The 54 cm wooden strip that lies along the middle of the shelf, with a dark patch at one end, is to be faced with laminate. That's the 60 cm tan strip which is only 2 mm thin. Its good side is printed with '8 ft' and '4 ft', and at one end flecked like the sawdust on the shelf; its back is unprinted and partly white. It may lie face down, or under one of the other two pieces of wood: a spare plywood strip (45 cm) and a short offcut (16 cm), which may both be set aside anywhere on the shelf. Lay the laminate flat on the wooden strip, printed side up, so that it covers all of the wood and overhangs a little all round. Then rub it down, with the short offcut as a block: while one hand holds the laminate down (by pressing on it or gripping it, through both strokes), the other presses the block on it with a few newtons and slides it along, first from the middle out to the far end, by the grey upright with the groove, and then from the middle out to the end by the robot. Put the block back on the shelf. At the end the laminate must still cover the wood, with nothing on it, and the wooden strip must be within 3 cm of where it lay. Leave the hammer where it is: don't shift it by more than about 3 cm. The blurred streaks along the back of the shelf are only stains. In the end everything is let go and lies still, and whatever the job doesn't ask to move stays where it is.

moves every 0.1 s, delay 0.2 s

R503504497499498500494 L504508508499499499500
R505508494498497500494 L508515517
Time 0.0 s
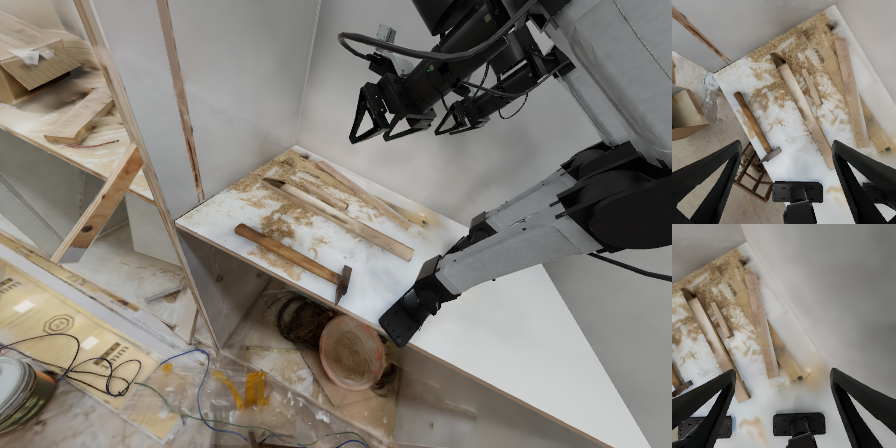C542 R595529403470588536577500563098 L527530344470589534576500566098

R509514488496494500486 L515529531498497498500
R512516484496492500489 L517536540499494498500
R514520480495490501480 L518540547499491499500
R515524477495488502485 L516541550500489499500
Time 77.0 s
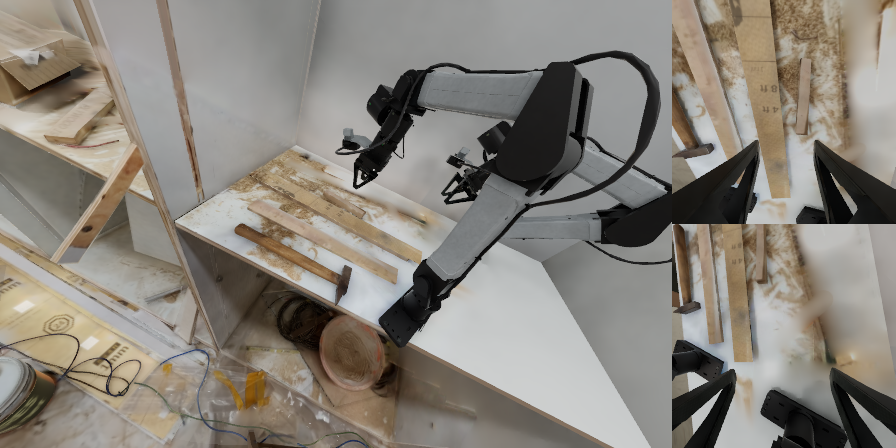C542 R612565375454589500544523587097 L541572374488599508546499589059

hold
hold
hold
hold
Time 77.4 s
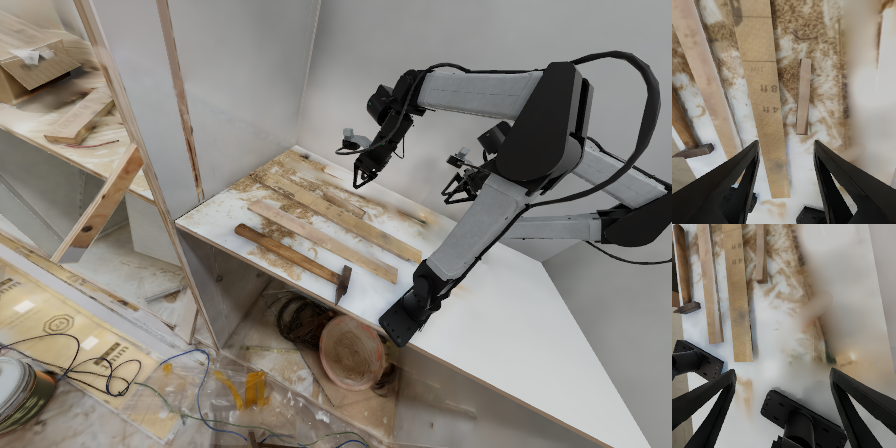C542 R612565375454589500544523587097 L541572374488599508546499589059

hold
hold
hold
hold
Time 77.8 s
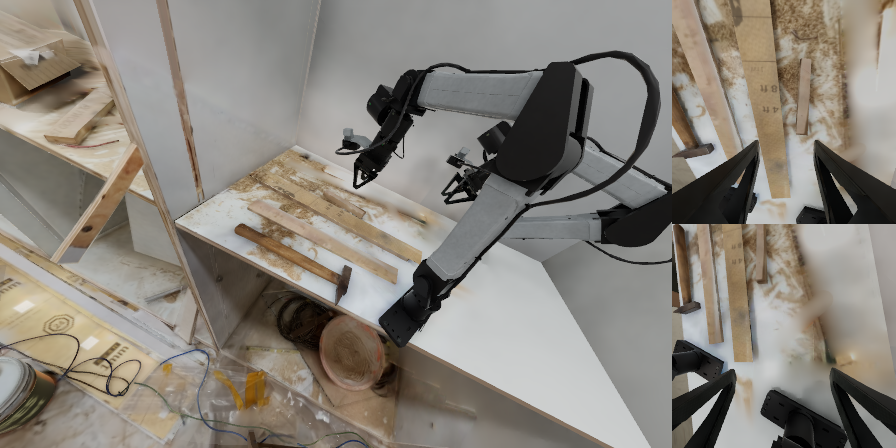C542 R612565375454589500544523587097 L541572374488599508546499589059

done
